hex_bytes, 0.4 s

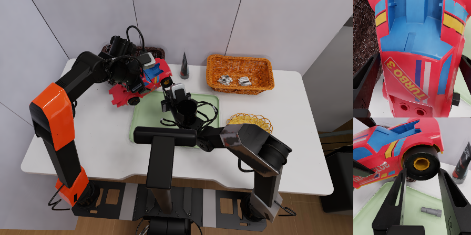R -24 601 463, -35 7 93, 94 0 35, 35. L -121 598 498, 35 80 49, 47 30 -83, 90. Camera 799, 0 87 49, 100 -1 0

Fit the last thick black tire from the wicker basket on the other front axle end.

82F7E7857800800800A33800800800800800800777
